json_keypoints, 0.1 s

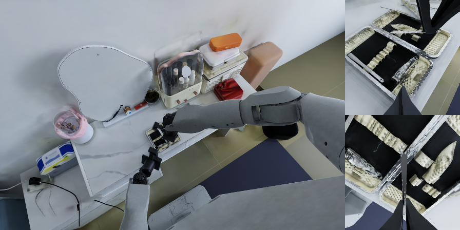R 473 -128 44, 0 1 -100, 67 -75 -1, 4. L 442 -25 23, 54 -68 -49, -78 -62 0, 0. Base. Head -28 62. Camera 181 27 966, 40 -22 -89, -49 -87 0
{"right": {"points": [472.4, -129.8, 164.4, 464.9, -119.4, 44.5, 480.7, -137.1, 44.3]}, "left": {"points": [377.1, 56.8, 81.8, 434.0, -31.6, 23.2, 449.7, -19.2, 23.1]}, "base": [0.0, 0.0, 0.000], "head": [-0.489, 1.083]}

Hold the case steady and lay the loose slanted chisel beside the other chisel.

{"right": {"points": [480.4, -116.0, 164.2, 475.9, -107.2, 44.2, 485.8, -124.5, 44.2]}, "left": {"points": [377.0, 56.9, 81.7, 434.0, -31.6, 23.1, 449.7, -19.1, 23.1]}}
